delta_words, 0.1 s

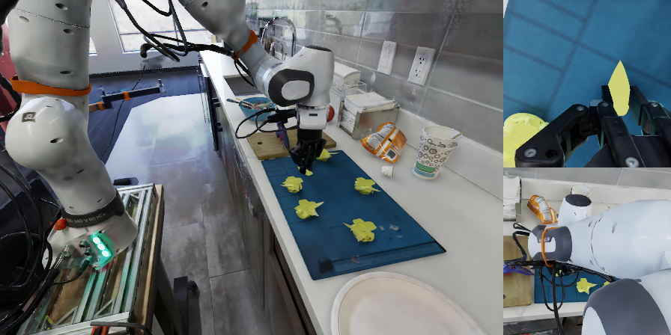R 154 435 643, 0 100 0, 82 0 57, 24. Camera 451, -2 55 83, 100 4 0

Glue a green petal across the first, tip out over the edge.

R up 15 tipaway 0 close 24
